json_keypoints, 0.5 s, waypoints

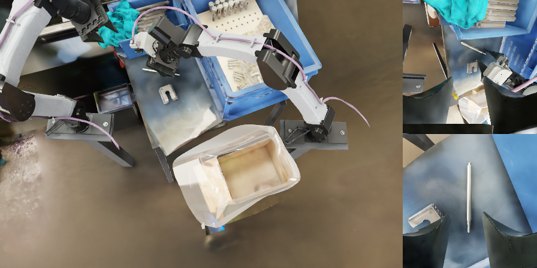R 201 125 49, 8 58 -81, 99 -12 1, 49. L 221 273 218, 32 -27 -91, 41 -83 39, 51. Camera -294 -30 1024, 26 1 -97, 4 -100 0
{"right": {"points": [191.5, 54.7, 146.3, 166.2, 129.0, 49.1, 235.1, 120.7, 49.6]}, "left": {"points": [182.3, 304.9, 326.9, 235.0, 243.6, 231.4, 206.3, 302.1, 204.2]}}

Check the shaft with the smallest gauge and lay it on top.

{"right": {"points": [186.7, 57.8, 187.0, 166.3, 141.3, 96.2, 235.9, 131.7, 98.9]}, "left": {"points": [182.3, 304.4, 327.2, 234.8, 243.6, 231.3, 206.5, 302.2, 204.5]}}
